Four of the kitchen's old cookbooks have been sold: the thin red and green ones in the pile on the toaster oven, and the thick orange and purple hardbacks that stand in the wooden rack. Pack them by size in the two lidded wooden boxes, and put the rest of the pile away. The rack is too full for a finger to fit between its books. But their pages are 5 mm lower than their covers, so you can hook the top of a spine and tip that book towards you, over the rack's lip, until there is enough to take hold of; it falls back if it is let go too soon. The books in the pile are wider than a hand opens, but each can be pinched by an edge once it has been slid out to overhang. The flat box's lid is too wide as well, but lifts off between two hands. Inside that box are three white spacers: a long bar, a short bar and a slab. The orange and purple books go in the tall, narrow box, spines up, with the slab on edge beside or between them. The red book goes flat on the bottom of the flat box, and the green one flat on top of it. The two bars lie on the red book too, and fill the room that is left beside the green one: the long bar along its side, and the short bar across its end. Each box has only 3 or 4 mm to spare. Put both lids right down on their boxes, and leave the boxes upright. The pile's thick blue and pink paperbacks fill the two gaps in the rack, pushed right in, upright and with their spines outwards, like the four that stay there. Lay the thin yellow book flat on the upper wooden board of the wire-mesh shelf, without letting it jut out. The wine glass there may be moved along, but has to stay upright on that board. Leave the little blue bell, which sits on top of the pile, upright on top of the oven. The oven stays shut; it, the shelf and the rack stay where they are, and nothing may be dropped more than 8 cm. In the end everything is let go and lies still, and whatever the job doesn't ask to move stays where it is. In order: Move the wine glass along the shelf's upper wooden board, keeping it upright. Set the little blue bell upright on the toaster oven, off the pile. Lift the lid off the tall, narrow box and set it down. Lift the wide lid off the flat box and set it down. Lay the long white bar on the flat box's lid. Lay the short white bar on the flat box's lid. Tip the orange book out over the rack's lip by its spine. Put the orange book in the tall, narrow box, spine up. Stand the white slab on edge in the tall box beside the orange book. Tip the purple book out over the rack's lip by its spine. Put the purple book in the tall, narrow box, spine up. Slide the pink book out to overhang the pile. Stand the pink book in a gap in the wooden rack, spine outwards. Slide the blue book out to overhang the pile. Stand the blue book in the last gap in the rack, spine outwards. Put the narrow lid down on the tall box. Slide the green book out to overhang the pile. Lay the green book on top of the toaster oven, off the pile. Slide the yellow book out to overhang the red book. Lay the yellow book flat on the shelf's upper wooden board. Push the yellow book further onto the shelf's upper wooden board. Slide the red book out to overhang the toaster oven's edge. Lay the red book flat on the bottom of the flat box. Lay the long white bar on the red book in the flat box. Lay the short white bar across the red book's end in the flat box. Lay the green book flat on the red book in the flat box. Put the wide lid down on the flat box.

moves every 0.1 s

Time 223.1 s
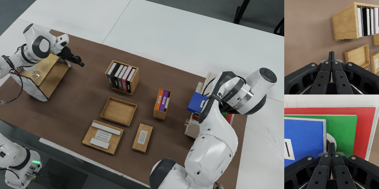C560 R588736360484598507589517458000e522665264 L403749446555584501575452454001e325664337

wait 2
R502501502
R502501502
R502501502
R502501502
R502501502
R502501502
R502501502
R502501502
R505488501
R508475499500500499500
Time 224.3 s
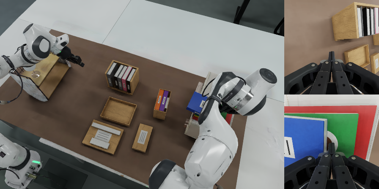C560 R588734360484598508589518458000e522665263 L403749446555584501575452454001e325664337

R499465504498500493514
R489459507495500487506
R471458516492500478514
R454459522490500473500
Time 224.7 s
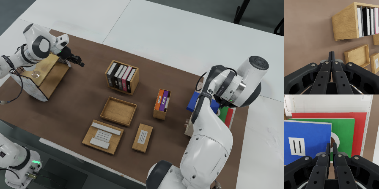C560 R586725364501600503590501457011e520664263 L403749446555584501575452454001e325664337

R445459524490501469518
R443460523490501468509
R448462521489502468517
R452463521489502468509
